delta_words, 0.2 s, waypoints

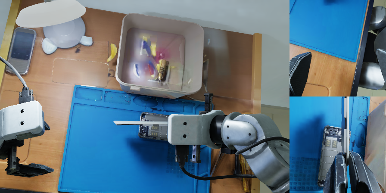R 140 604 98, -53 83 19, 0 -23 97, 4. L -91 580 48, 70 70 -11, 15 -30 -94, 73. Camera 697, 13 96 24, 99 -14 0

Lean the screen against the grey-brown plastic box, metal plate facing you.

R right 25 down 3 away 10 tipnear 11 cw 3 close 4 L left 5 up 6 near 10 tipaway 11 cw 1 open 1
